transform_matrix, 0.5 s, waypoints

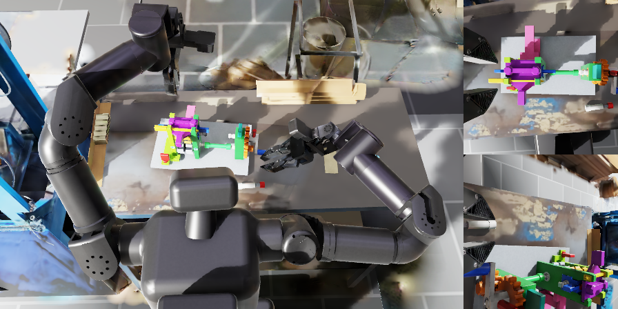R 330 -187 151, 2 77 -63, 100 -2 2, 28. L 458 88 377, -1 1 -100, -99 12 1, 33. Camera -323 -65 1276, 52 -1 -85, -2 -100 0
right matrix: -0.001 1.000 0.023 0.330 0.634 -0.017 0.773 -0.187 0.773 0.016 -0.634 0.151; gripper: 0.028
left matrix: -0.119 -0.993 -0.009 0.458 -0.993 0.119 0.008 0.088 -0.007 0.010 -1.000 0.377; gripper: 0.033

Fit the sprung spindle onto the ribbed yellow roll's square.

right matrix: -0.031 0.999 -0.020 0.321 0.864 0.037 0.502 -0.171 0.502 -0.001 -0.865 0.057; gripper: 0.026
left matrix: -0.117 -0.993 -0.010 0.458 -0.993 0.117 0.008 0.088 -0.007 0.011 -1.000 0.377; gripper: 0.034
